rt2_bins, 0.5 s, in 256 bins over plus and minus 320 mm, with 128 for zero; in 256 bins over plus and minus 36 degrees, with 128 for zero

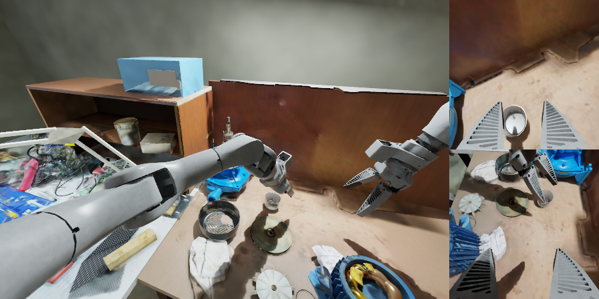R 492 -421 203, 11 40 -91, 96 -27 0, 119. L 634 -233 120, 48 -45 -75, -75 -66 -8, 79. Base. Camera 44 22 651, 87 -1 -50, -1 -100 0

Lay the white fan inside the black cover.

0 128 128 128 128 128 128 0 95 150 119 174 143 43 85 128 128 128
